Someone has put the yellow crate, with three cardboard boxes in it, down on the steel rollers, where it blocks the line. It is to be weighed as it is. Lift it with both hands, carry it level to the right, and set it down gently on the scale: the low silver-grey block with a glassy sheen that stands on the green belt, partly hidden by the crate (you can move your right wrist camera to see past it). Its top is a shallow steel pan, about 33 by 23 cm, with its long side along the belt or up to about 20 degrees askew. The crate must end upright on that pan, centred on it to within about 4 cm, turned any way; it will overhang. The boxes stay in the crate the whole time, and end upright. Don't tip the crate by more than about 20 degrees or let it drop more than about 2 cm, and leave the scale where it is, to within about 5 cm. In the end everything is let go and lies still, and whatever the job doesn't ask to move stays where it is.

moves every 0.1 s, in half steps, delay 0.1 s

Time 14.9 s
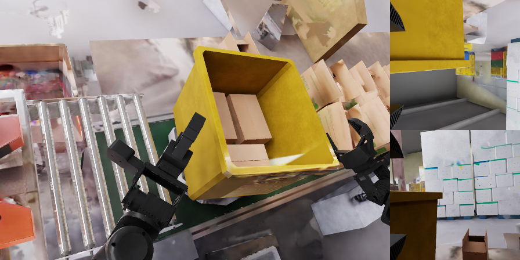C555 R669641366451502587497600496095e675591254 L555636341542502591501400502095e487619212

L502524494
L500524494
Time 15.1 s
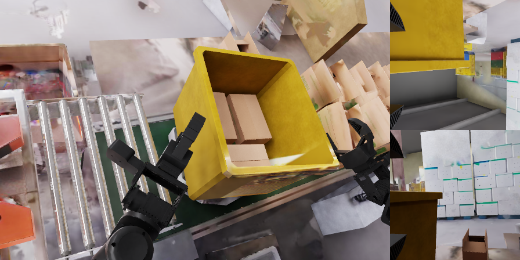C555 R669641366451502587497600496095e675591254 L555636341542502591501400502095e487619212

L502522492
L502524492
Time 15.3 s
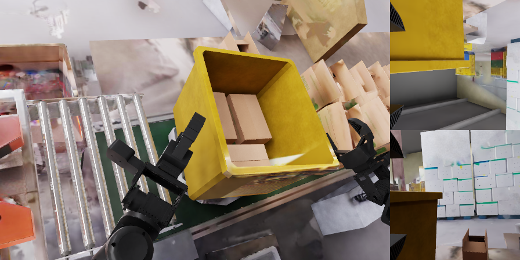C555 R669641366451502587497600496095e675591254 L555636341541502591501400502095e487619212

L502524494
L500524494
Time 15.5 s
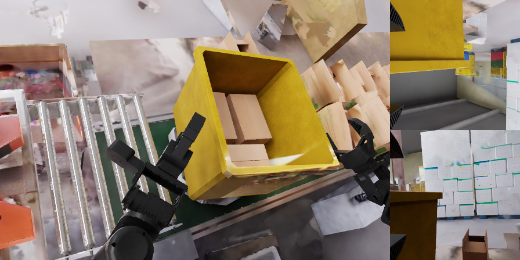C555 R669641366451502587497600496095e675591254 L555636341541502591501400502095e487619212

L502522492
L502522492
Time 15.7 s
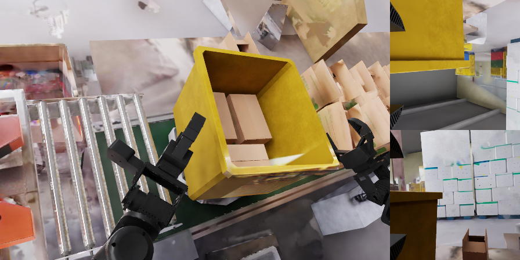C555 R669641366451502587497600496095e675591254 L555636341541502591501400502095e487619212

L502524494
L500524494
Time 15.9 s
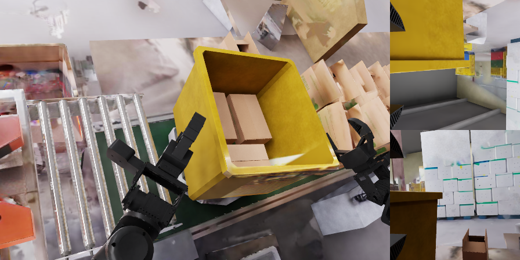C555 R669641366451502587497600496095e675591254 L555636341541502591501400502095e487619212

L500524492
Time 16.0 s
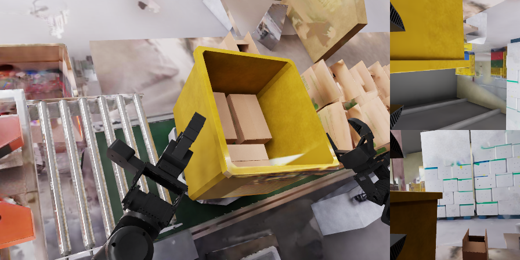C555 R669641366451502587497600496095e675591254 L555636341541502591501400502095e487619212

done
